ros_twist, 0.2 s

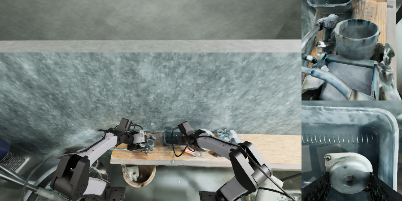R 320 -144 44, 41 6 -91, 5 -100 -4, 50. L 263 133 93, 16 -58 -80, -99 -11 -11, 54. Camera -88 40 869, 68 5 -73, 4 -100 -2

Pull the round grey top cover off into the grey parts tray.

right_twist: {linear: {x: -0.003, y: -0.001, z: 0.000}, angular: {x: 0.01, y: -0.01, z: -0.01}}
right_gripper: {position: 0.043}
left_twist: {linear: {x: -0.001, y: -0.008, z: 0.009}, angular: {x: 0.13, y: -0.01, z: -0.01}}
left_gripper: {position: 0.014}
